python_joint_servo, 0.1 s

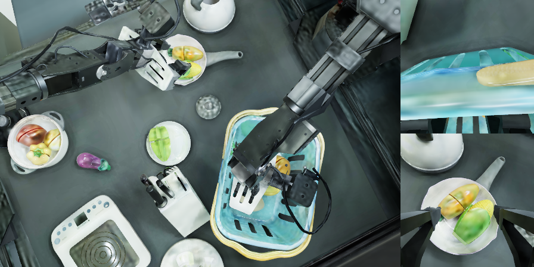R joints 12 23 11 -21 11 13, -113 96 75, -9 71 -70, 95 27 15, 61. L joints 24 16 15 16 60 -117, 197 126 61, 21 12 -97, -66 75 -5, 33. Camera 164 11 753, -14 8 -99, 43 90 1
right.servo_j([0.205, 0.401, 0.184, -0.371, 0.186, 0.222])
right.gripper.move(0.061)
left.servo_j([0.412, 0.278, 0.258, 0.279, 1.051, -2.037])
left.gripper.move(0.033)

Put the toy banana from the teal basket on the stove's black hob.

left.servo_j([0.417, 0.314, 0.286, 0.289, 1.015, -2.048])
left.gripper.move(0.039)
